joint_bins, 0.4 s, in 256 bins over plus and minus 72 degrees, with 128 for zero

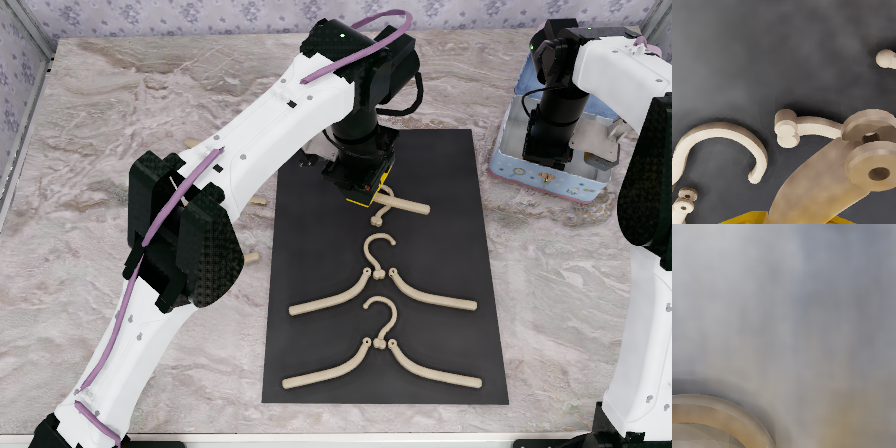R joints 1 134 106 -62 8 108, 449 -319 16, 0 -14 -99, -96 29 -4, 20. L joints -39 146 144 -87 11 -101, 358 -35 85, -12 -16 -98, 87 -48 -3, 12. Camera 1 -1 704, 44 2 -90, 0 -100 -2

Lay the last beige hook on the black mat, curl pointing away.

128 128 128 127 127 128 56 128 129 129 127 128 128 0
